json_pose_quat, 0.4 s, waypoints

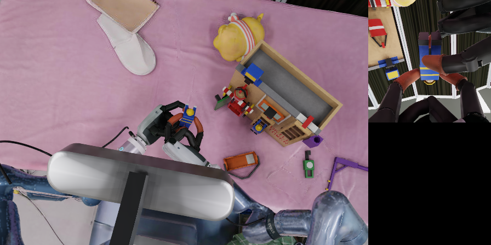R 397 -13 275, 100 -4 -5, 4 99 13, 28, tips 28 103 115, 23 126 139, 4 69 73, -14 77 67, -32 79 67. L 392 -8 239, 9 -91 42, 95 -4 -30, 34, tips -17 93 120, -3 122 149, 7 71 81, 25 77 72, 45 80 77. Camera 228 -36 1111, 18 4 -98, 20 -98 0
{"right": {"position": [0.397, -0.013, 0.275], "rotation": [0.687, 0.061, 0.724, 0.032], "gripper": 0.028, "thumb": [0.028, 0.103, 0.115], "index": [0.023, 0.126, 0.139], "middle": [0.004, 0.069, 0.073], "ring": [-0.014, 0.077, 0.067], "little": [-0.032, 0.079, 0.067]}, "left": {"position": [0.392, -0.008, 0.239], "rotation": [0.521, 0.293, 0.454, -0.661], "gripper": 0.034, "thumb": [-0.017, 0.093, 0.120], "index": [-0.003, 0.122, 0.149], "middle": [0.007, 0.071, 0.081], "ring": [0.025, 0.077, 0.072], "little": [0.045, 0.080, 0.077]}}

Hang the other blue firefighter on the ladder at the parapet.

{"right": {"position": [0.397, -0.013, 0.274], "rotation": [0.686, 0.061, 0.724, 0.032], "gripper": 0.000}, "left": {"position": [0.389, 0.030, 0.223], "rotation": [0.521, 0.292, 0.454, -0.661], "gripper": 0.040}}
